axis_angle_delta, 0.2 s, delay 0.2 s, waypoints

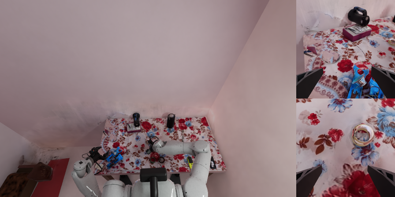R 414 -1 48, 34 31 -89, 67 -74 -1, 74. L 361 399 182, 75 -35 -57, -41 -91 2, 90. Camera -86 17 1300, 68 0 -73, -2 -100 -1

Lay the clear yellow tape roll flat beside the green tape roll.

right position: 4.9 1.3 0.3; rotation: -0.70 0.63 -0.33 4.0; gripper: 7.4
